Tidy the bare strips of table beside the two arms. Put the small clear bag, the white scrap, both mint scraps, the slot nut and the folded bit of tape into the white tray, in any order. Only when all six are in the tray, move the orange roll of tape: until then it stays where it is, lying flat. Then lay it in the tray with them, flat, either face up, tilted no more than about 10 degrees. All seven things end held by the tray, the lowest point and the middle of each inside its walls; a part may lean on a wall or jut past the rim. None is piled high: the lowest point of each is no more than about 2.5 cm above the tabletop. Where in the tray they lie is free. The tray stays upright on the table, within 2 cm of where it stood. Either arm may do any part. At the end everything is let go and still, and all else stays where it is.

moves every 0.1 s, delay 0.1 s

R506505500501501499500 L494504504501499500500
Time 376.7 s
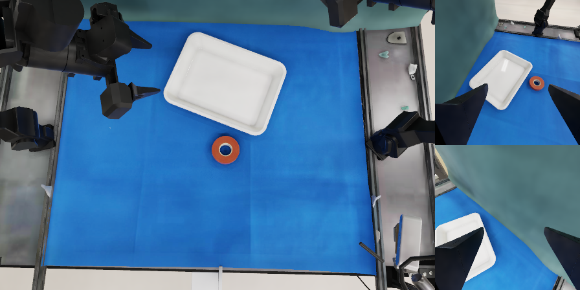C578 R554622361448556565576495565087 L473626313576564512518497402086

R513509501502501498500 L488507508503499501500
R527520502498507498500 L475514516504497503500
R537527502494514498500 L466519521505496504500
R546535502486524501500 L455527528504494509500
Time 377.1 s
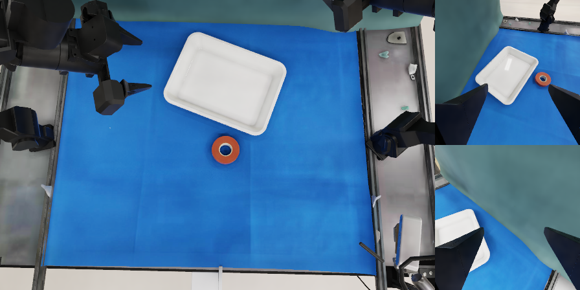C578 R564630362456559568581494558087 L463632319573566518522502403086

R551537502481531503500 L448531531503493513500
R549536502480535505488 L445532533501492515487
R544533501480536506488 L445533533499492516487
R541531501482537506490 L445533532496493516487
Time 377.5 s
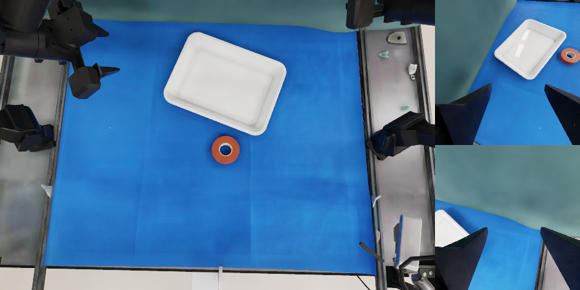C578 R583643363483575564598509515073 L442644332556579526531509405070

R540530501483537506493 L445533532494493516493
R539529501484537505488 L445532532493493514486
R538528501485538505494 L445532532491493513494
R539528501486539504487 L445533532490494510485
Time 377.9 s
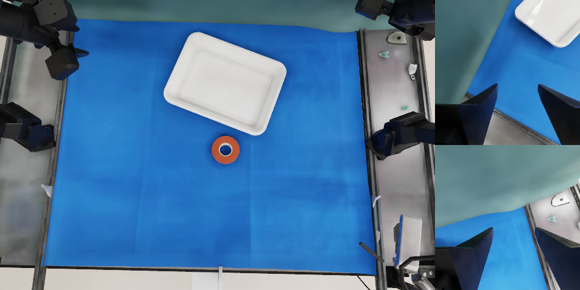C578 R600656365508588547591513461052 L420657345537590522539506408047

R540529501487539503495 L445532532490495508495
R541532501488539502490 L447533532491496505489
R542534501489539502500 L448533531492496504500
R541536500490534501500 L455533528494497502500
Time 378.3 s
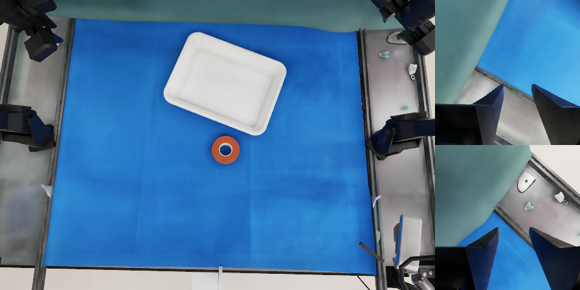C578 R617669365524595522556504418037 L398670357528595511545497411031

R539537500491530500500 L460531525496498501500
R528534501494517500500 L472529518499499501500
R519531501497508500500 L480527513
R509522501 L491521506
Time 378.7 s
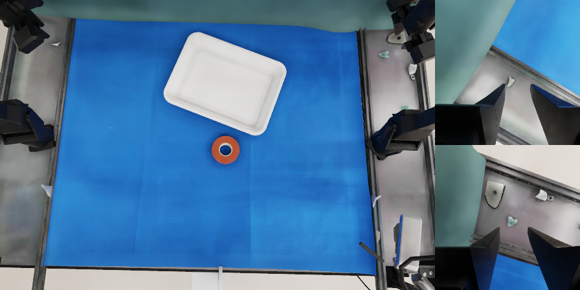C578 R630683365528596505532496405039 L386682365527596508547494412035

R504516500 L496515502
R500507500 L500508500
R500502500 L500502500
hold
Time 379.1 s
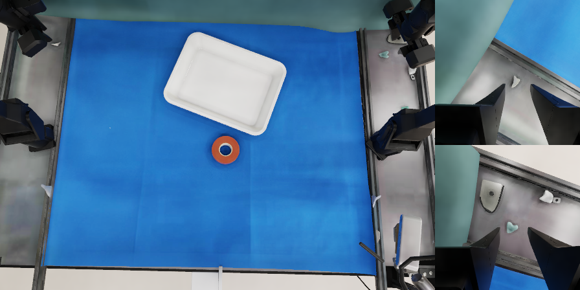C578 R631687365528596505531496405039 L385686365527596508547494412035

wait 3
R500505500500502499500 L500505500501505500500
R500510500500503498500 L500510500501509500500
R501518500501506497500 L500515500501516500500
R501523500501509496500 L500517501501521500500
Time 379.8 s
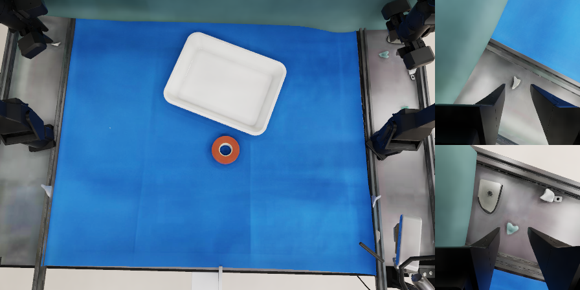C578 R631690365531595504527495404039 L385689365528596506537495407035

R500521499501507497500 L500518501501519500500
R500517499500503499500 L500519501501513499500
R500512499 L500515500500505499500
R500508500 L500511500
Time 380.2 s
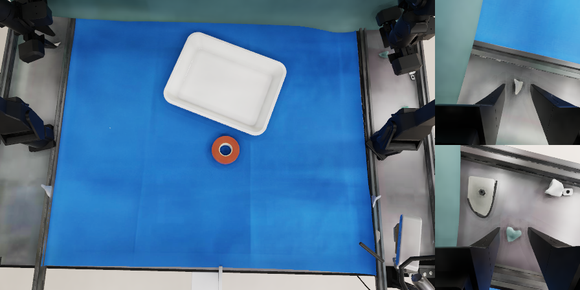C578 R632697365534594503521495402039 L385696365530595502518496402035

R500505500 L500507500
R500504500 L500505500
R500503500500500500495 L500503500500500500495
R500503500500500500495 L500502500500501500495
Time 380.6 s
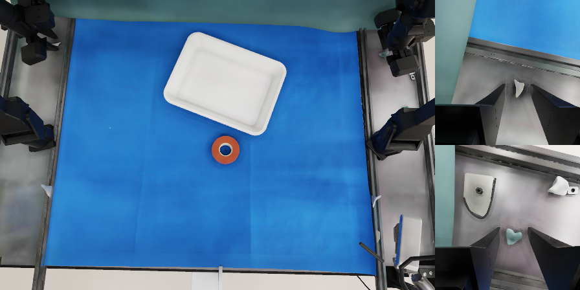C578 R632699365534594503521495402037 L385698365530595502518496402031

R500502499500500500492 L500502500500501500492
R500501499500500500492 L500501500500500500492
R500501498499500500495 L500501500500500500492
R500501499500500500492 L500501500500500500493
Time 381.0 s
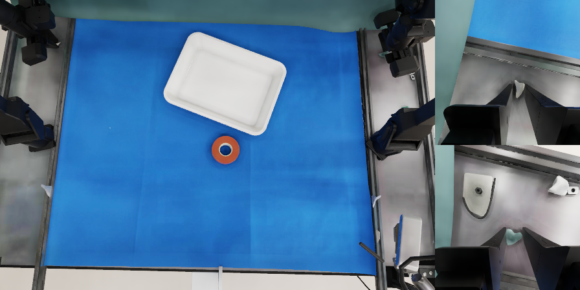C578 R632699365534594503521496402025 L385698365530595502517496402020

R500501501500500500492 L500500500500500500492
R499501499499500500492 L500500500500500500495
R501494499 L500495500500500500495
R501488498 L500490500500500500495
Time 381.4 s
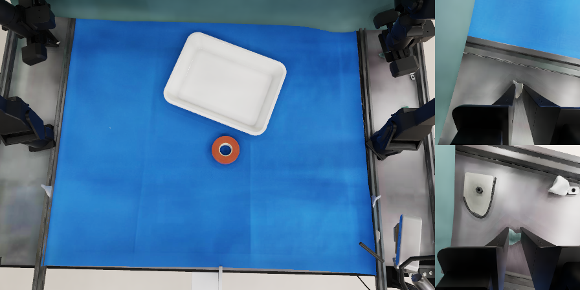C578 R631699365534594503521495402012 L385698365530595502517496402006

R498478499 L502478499500500500495
R495470499 L505470498500500500495
R485467498 L515468496500500500495
R476469494 L524470494500500500506
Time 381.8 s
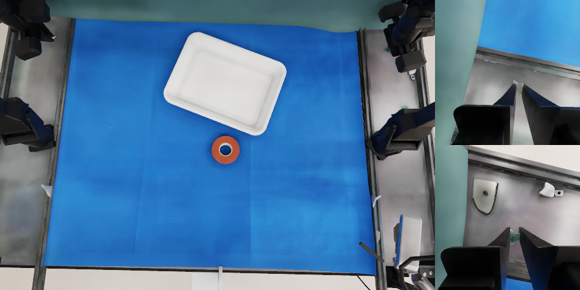C578 R630690364534594503521495402012 L386689365530595501517496402006

R477480495 L523480495
R483489496 L517489496
R493497497 L508497498
R498498499 L503499499
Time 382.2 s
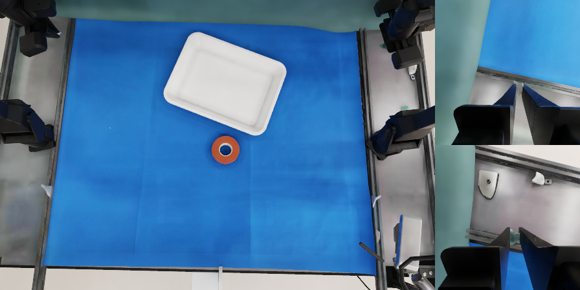C578 R622683363534594503521495402012 L395682363530595501517496401006

hold
hold
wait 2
R492498497501497500500 L508498499
R484497493501494500500 L516497498499500500500
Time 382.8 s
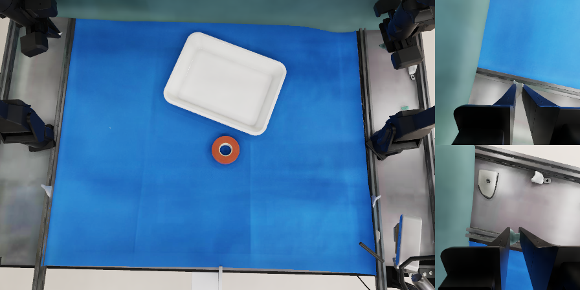C578 R621682362534594504522496402012 L395682363530595502517496402006

R468495486501486501500 L534495496498500500500
R456493480501479501500 L546492495497500500500
R443493475501469502500 L561491493
R438494472501462502500 L568492493
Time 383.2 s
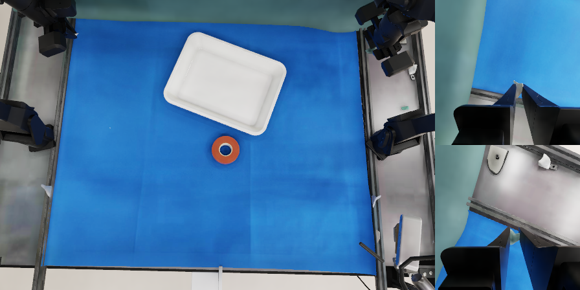C578 R604679355531594515548498412012 L412679361529596498517493402006

R438495473500458501500 L573495492
R441497474500457500500 L572496493501500499500
R443498475500457500500 L573499492502500498500
R445499476500457500500 L573499492502500497500
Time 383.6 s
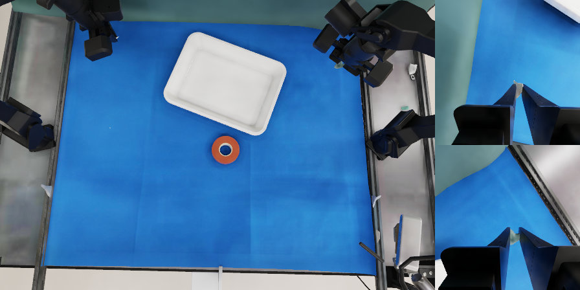C578 R578678344516594529589499455012 L441678358529596500516495401006

R445499476501458499500 L573500492502499496500
R444500476501458499500 L573500492502499496500
R441500474501457498500 L573504493502500496500
R439500473502458498500 L572506493502500496500
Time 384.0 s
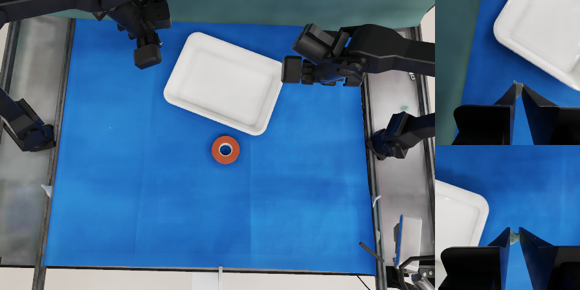C578 R555678333498594533599498513012 L471679354534594503518497402006

R436504471502460498500 L562516493
R434508470502462499500 L553523495500500498500
R442519474501472499500 L533530497
R450526478501481500500 L517532498
